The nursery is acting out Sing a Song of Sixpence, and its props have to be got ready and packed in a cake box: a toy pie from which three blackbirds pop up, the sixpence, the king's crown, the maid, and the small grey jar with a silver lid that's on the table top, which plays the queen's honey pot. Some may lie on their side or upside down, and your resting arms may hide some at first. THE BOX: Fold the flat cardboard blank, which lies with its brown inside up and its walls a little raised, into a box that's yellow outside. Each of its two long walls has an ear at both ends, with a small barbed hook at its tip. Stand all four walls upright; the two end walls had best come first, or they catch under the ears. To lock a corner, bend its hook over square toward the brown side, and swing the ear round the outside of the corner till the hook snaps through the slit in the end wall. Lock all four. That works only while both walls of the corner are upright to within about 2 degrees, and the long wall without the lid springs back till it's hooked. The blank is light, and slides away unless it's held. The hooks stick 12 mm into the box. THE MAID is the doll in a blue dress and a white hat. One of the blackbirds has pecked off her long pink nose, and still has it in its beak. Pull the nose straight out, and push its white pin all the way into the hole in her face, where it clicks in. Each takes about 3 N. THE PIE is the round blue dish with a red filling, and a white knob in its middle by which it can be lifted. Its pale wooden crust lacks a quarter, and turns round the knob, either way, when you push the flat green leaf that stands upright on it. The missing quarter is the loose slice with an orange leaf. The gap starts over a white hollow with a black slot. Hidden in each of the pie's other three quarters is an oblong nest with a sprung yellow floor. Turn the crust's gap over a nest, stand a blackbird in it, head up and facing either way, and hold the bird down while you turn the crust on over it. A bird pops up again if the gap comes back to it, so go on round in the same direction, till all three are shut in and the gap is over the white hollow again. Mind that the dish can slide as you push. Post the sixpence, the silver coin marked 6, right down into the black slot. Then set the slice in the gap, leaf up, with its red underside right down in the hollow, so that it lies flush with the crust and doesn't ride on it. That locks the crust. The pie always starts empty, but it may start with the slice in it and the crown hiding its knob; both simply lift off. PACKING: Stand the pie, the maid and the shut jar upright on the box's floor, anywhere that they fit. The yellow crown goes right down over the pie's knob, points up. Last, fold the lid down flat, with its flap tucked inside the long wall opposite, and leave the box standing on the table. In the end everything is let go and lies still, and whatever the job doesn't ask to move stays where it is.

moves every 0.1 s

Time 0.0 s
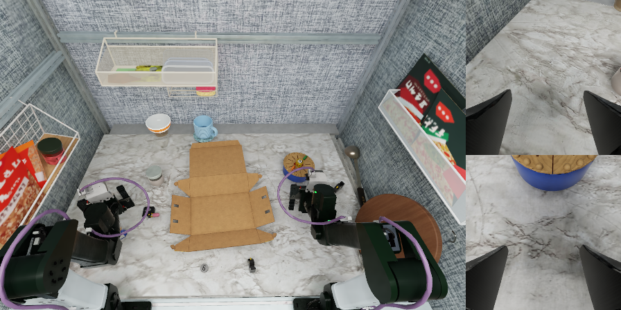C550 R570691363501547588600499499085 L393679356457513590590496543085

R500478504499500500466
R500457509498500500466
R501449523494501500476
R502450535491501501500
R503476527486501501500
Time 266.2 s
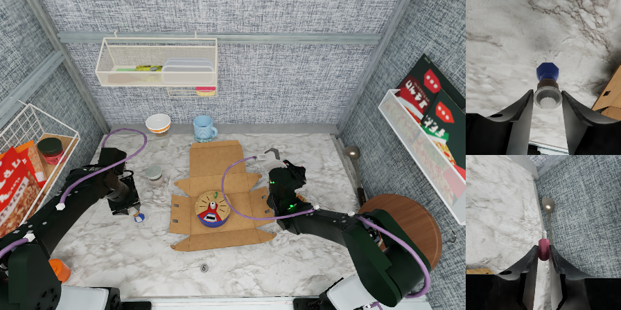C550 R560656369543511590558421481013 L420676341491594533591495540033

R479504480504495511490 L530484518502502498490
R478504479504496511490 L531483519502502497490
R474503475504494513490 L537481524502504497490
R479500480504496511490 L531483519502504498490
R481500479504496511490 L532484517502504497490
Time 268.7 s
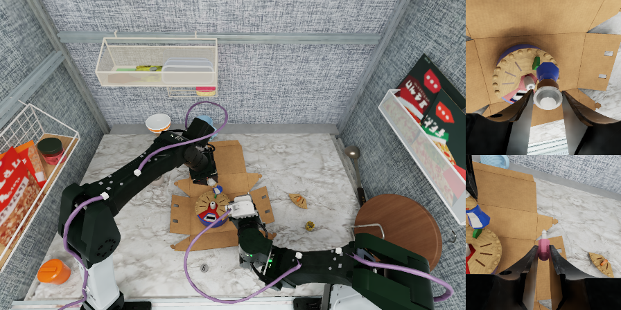C550 R514657340498500600596472502013 L485663361525589537594469513033

R499501504501500503490 L548483499502506489490
R500502507 L553481500503506488490
R500503507 L547483499502506489490
R500503508 L543483498502506489490
R500501508 L537482500502505490490
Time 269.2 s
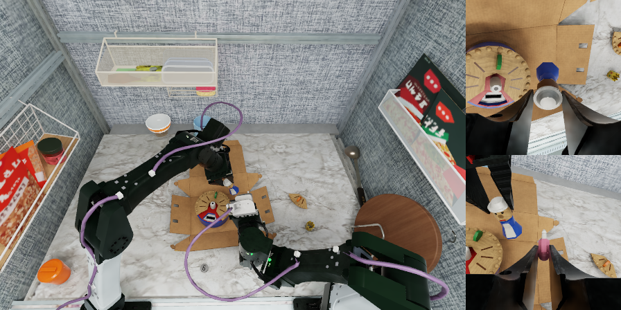C550 R514657341498500600596474502013 L499662360533587536592462508033

R499501508 L535481501503504490490
R498500508 L534482500503504491490
R497500507 L530483499503504491490
R497499506 L526483500502504492490
R497498506 L524483501503504492490
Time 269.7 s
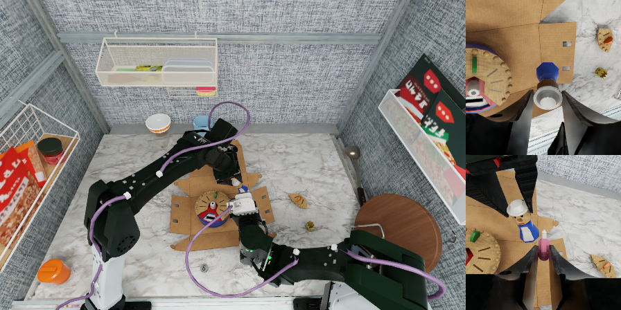C550 R515658342498500600596473502013 L506661360538585535590457506033

R497497506 L523483501503504493490
R497497506 L523484499502504493490
R497498506 L523484498502504493490
R497498505 L520485498502504494490
R497498504 L516486498502503494490
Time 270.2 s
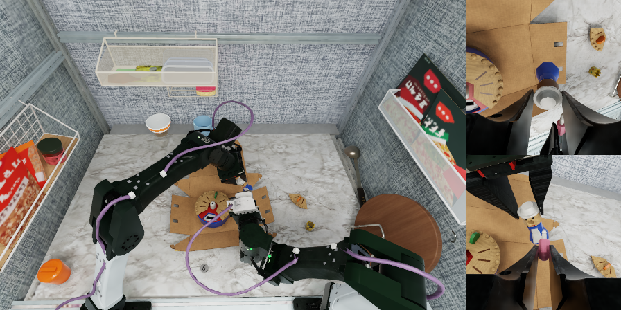C550 R515658343498500600596473502013 L510661360541584535589455505033

R497498504 L515485499503503495490
R497498504 L514485500503503495490
R497498504 L513485500503503495490
R497497504 L513485500503503495490
R497497504 L513485500503503495490
R498498503 L512485500503503495490
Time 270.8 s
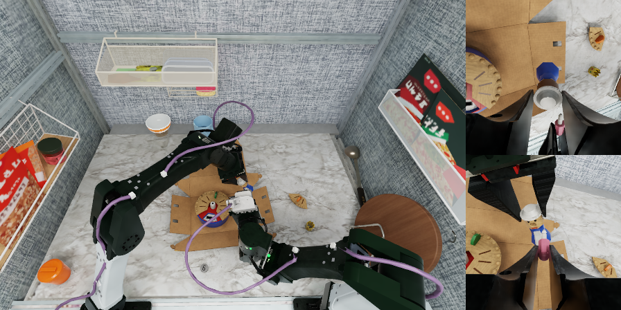C550 R514657344498500600596473502013 L510661360541584534589455504033

R499499502 L512485500503503495490
R499499502 L511487500502502495490
R499499502 L510489500502502496490
R499499502 L509489500502502496490
R499499502 L509489500502502497490
R499499502 L508490500502502497490
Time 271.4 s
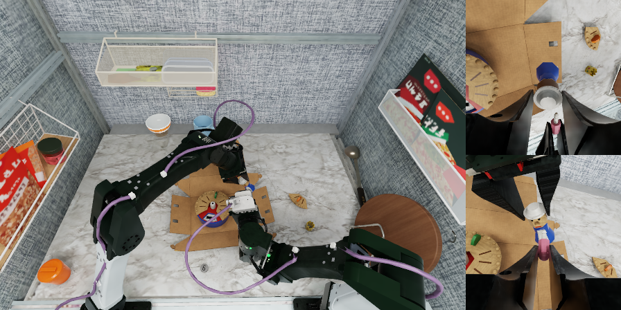C550 R514657344498500600596473502013 L511659360543583535588453504033

L508490500502502497490
L507491499501502497490
L507492499501502497490
L507492499501502497490
L507492499501502497490
L507492499501502497490
L507492499501502497490
L507492499502501497490
L507492499502501497490
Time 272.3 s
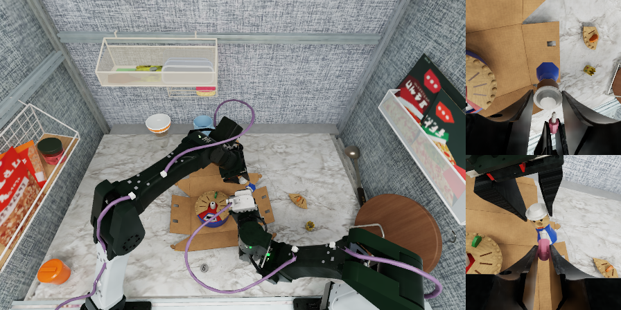C550 R514657344498500600597474502013 L512659360544583535588452503033

L506492500502501498490
L505493499
L504493499
L504493500
L504493500
L504493500
L504493500
L504493500
L503494500
L502497499
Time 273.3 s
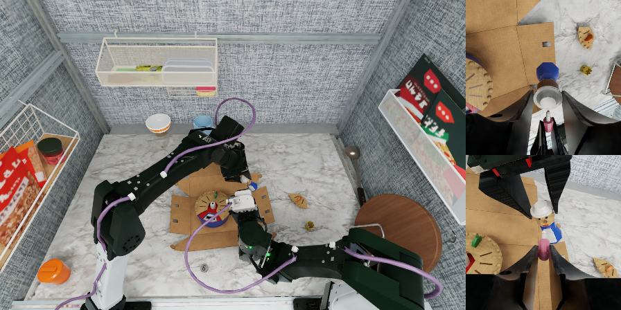C550 R514657344498500600597474502013 L513657360545582536587451502033

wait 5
R500501502
R500501504
R500501505
R500500506
R499499506
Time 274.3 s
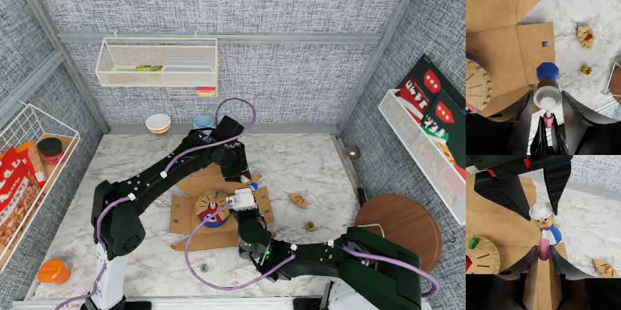C550 R514657346499500600597474501013 L513657360545582536587451502033

R499499506
R498500504
R498500502
hold
hold
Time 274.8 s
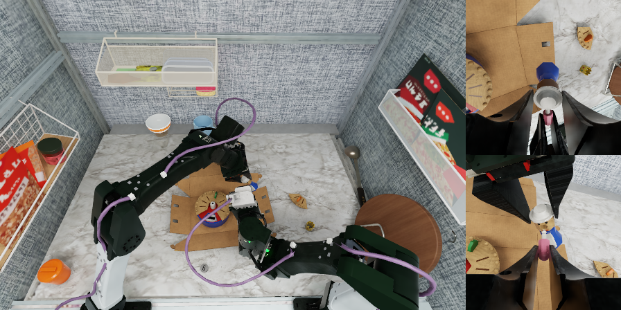C550 R514658347498500600597474502013 L513657360545582536587451502033

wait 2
R499499501
R499499502
R500499503
R500500504
R500500504
R499501504
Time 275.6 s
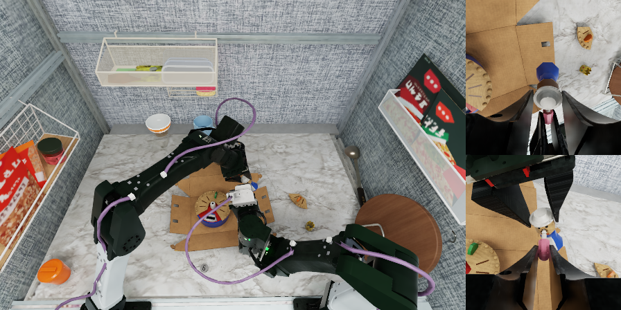C550 R514657349498500600597474502013 L513657360545582536587451502033

R499500504
R499501504
R499500504
R499500504
R499500503
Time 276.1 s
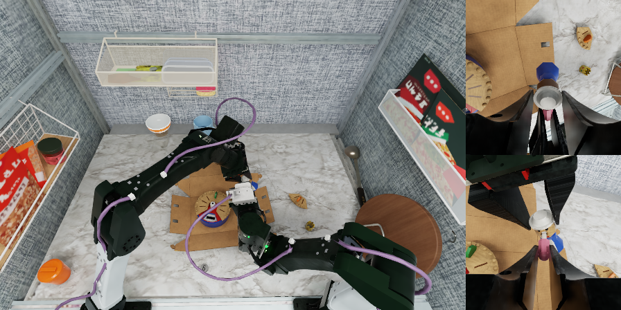C550 R514657350498500600597474502013 L513657360545581536587451501033

R499500502
hold
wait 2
R499500502
R499499505
R499499506 L500500498499501500490
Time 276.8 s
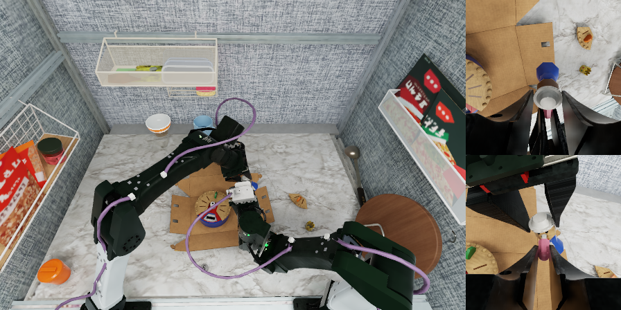C550 R514657351498500600597474502013 L513657360545582536587451501033

R499498505 L500500496
R499498503 L500501494498501500490
R499498503501500500490 L500502493497502500490
R499497504 L500502491496502500490
R499497505 L500502489496502501490
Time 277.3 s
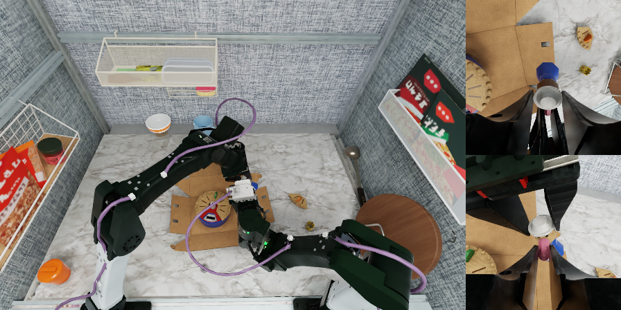C550 R514658352499500600597474501013 L513657360546582536587451501033

R500496505501500501490 L501502488495503501490
R500496504 L501503486495503501490
R500495505 L501503484494503501490
R500495506 L501504483493504501490
R500495506 L501505480493504501490
R500496505 L501506478492505501490
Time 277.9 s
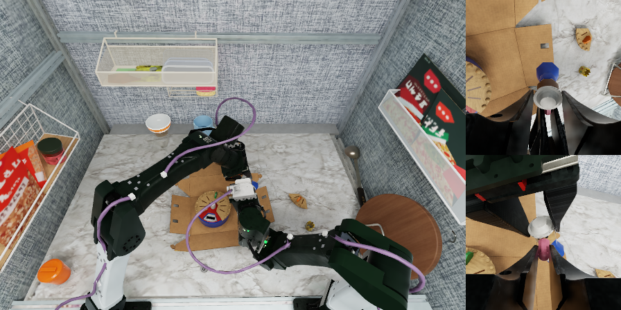C550 R514657353499500600597474501013 L514657361546581537587450501033

R500496504 L501507476491505502490
R499496503 L500507473490505502490
R499496503 L500507472489506502490
R499496503 L501508470489506502490
R499496503 L501508470489506502490
R499496503 L500508470489506502490
R499496503 L500508470489506502490
R499496503 L500508470489506502490
R499496503 L500508470489506503490
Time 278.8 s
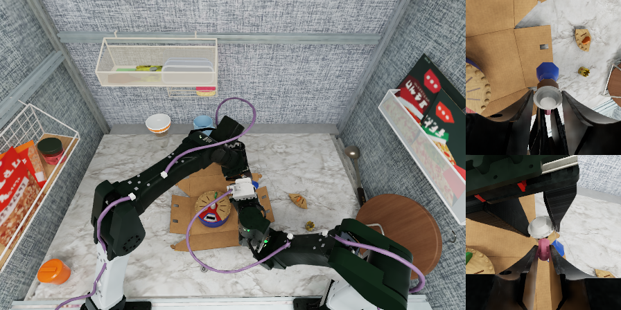C550 R515657354499500600597474501013 L514657361546581537587450501033

R499496503 L500508470489506503490
R499496503 L500508470489506503490
R499496503 L500508470488506503490
R499496503 L500508470488506503490
R499496502 L500508470489506502490
R499496502 L500508470489506502490
R499496502 L500508469488506502490
R499496503 L500508469488506503490
R499496503 L500508469489506502490
R499496502 L500507470489506503490
R499496502 L500507470489506503490
R499496502 L500507469488506503490
R499495502 L500507469488506503490
R498496502 L500506472490506502490
R498496501 L500505476491505502490
R498497501 L499505478492505502490
R498497500 L499504481493504502490
R497498500 L499503484494503502490
R497498499 L498502486494503502490
R497498499500499500490 L498501489496502501490
R497499498 L499500492496502501490
R497499497 L498499495497501501490
R497500497 L498499497498501500490
R497500497 L498498497
R497500497 L498498500499500500490
R497500497 L498497503500499500490
R497500497 L498497503
R497500497 L498497502
R499500498 L498497503
R499500498 L498497503
R499499498 L498497502
R499500498 L498497502
R499500498 L498497502
R499500498 L498497503
R499500498 L498497503
R499500498 L498497502
R499500498 L498497502
L498497502
L498497502
L498497503
L498497503
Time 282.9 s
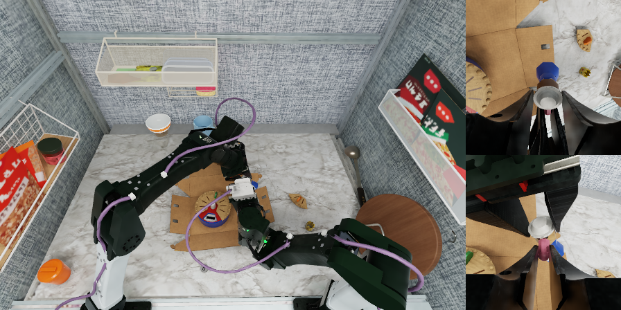C550 R514658353498500600597474502013 L513658361545581537587451502033

L499496503
L500496503
L500496504
L500496504
L500496504
L500496504
L500496504
L500496504
L500496504
L500496504
L501496503
L501497503
L502498503
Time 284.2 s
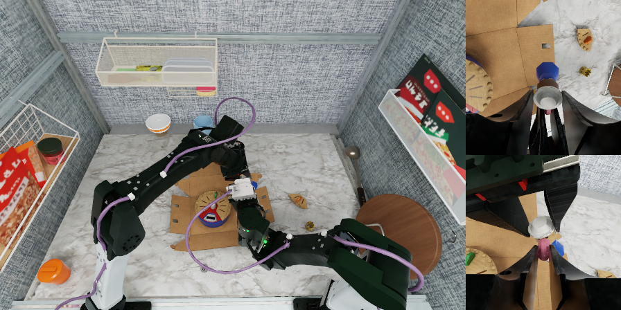C550 R514657353498500600597475502013 L513657361545581537587451502033

L502498503
L502498502
R501501499500500499521 L502498502
R501501498500500499521 L502498503
R501502488499500499518 L501498503
R502502478 L501499503
R503503470 L501501502
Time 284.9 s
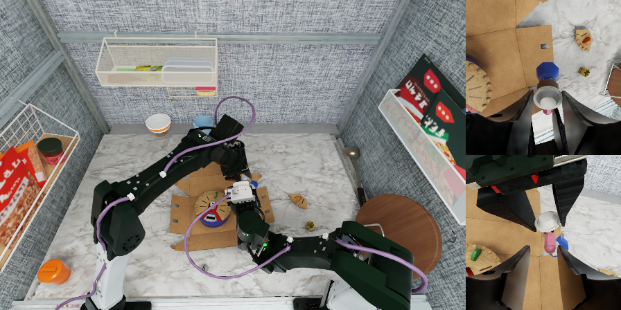C550 R512656350496499600597475504032 L513656361545581537587451502033

R507505467 L501501501
R523506473494502498500
R537507479489501498500 L501501501
R550506487484500498500 L501505498502505503490
R553509492481499498500 L501510495503510506490
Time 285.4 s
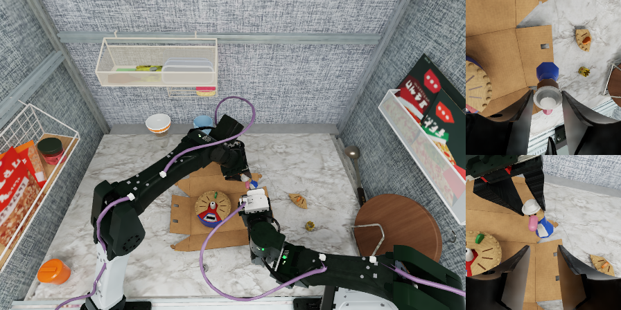C550 R521650340494503600598482507032 L513656361545581537587451501033

R548522496479497494500 L500512493504513507490
R545534495475494490500 L500516490504516510490
R542536493473492489500 L501520488504518511490
R537531493475492491500 L502521486504517511490
R536522492473491494500 L502526485504520513490
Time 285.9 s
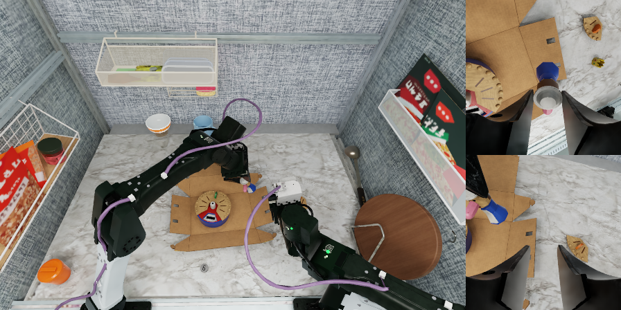C550 R540653340492525597597481513032 L513658358545582535589458484033

R535518491472489496500 L500530485504521515490
R524516492477491497500 L498529488503517514490
R520516490476489497500 L497531488503518515490
R515517489473487496500 L497531488503520515490
R520512492471488496500 L496532486504523516490
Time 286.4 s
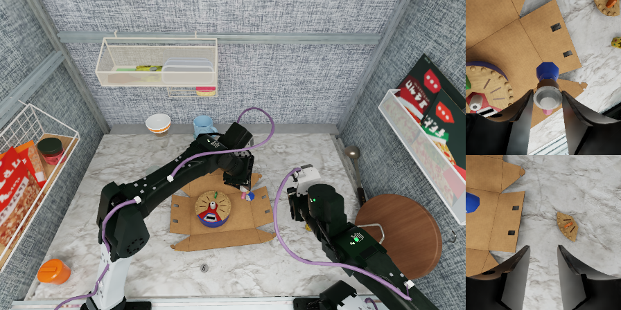C550 R552654340488549586596485522032 L513663354542586529588469464033

R520510493470489496500 L496533485504525517490
R510512491469487497500 L496532485505526518490
R506513489468487497500 L495532485505526518490
R504512490469488497500 L494531486505526518490
R505510489469489497500 L493530486505526517490
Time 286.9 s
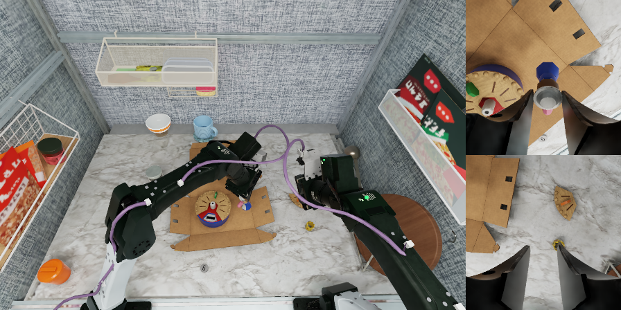C550 R558654341484575564594491534032 L513669348537590523577484438033

R506509489469490496500 L493529488504525517490
R507508488469491496500 L492530488504524516490
R505508487477493497500 L492528491502517514490
R504509486484495499500 L493528493501513511490
R504507485490497500500 L492529494500509510490
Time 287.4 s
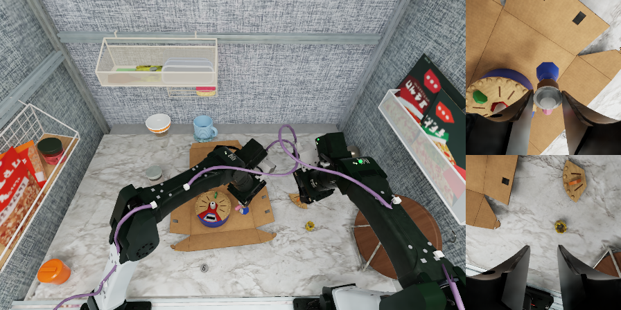C550 R559655340483589542591498542032 L513672346533592521564495423033

R503504490494498500500 L492531494499507509490
R503503495496499500500 L493533494499505509490
R502502497497499500500 L496532496499504507490
R502501498 L498531497499503506490
R502502498 L498530497499503505490
